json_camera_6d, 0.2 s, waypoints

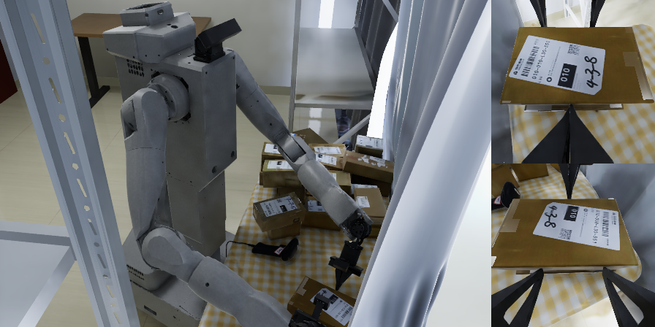R 221 491 1243, 41 18 89, 84 30 -45, 89. L 300 409 1350, -36 93 0, -84 -32 44, 0. Base. Camera 1225, 0 -83 -56
{"right": {"position": [0.221, 0.491, 1.243], "rotation": [0.353, -0.935, 0.030, 0.840, 0.302, -0.450], "gripper": 0.089}, "left": {"position": [0.300, 0.409, 1.350], "rotation": [-0.412, -0.162, -0.897, -0.839, -0.317, 0.443], "gripper": 0.000}, "base": [0.000, 0.000, 0.000]}

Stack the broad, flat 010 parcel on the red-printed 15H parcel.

{"right": {"position": [0.215, 0.495, 1.238], "rotation": [0.362, -0.931, 0.045, 0.843, 0.306, -0.443], "gripper": 0.089}, "left": {"position": [0.300, 0.406, 1.354], "rotation": [-0.417, -0.175, -0.892, -0.832, -0.321, 0.452], "gripper": 0.000}, "base": [0.000, 0.000, 0.000]}
